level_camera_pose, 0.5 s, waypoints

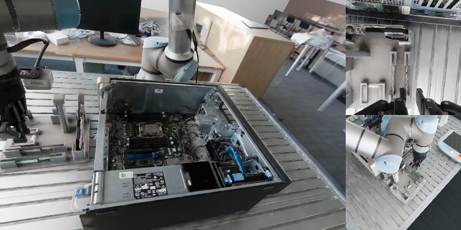R -278 376 283, -1 100 0, 30 0 -95, 20. Camera 505, 14 64 75, 98 -22 0
R431594321499600500530500405020

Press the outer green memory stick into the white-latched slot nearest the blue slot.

R431602321500600500530500405020
